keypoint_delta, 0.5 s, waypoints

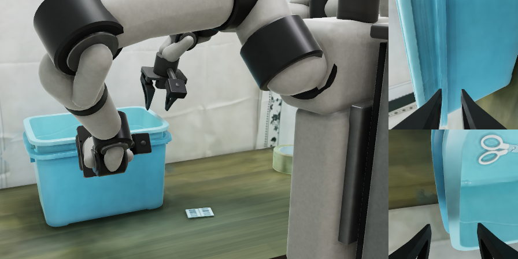R -92 297 1170, -22 96 18, -91 -14 -39, 49. L -222 352 960, -36 43 83, 17 90 -40, 21. Camera 539, 0 29 96, 100 0 0

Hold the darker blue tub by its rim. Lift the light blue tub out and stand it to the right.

R491536506504500503496499500 L490511525499501500498493502
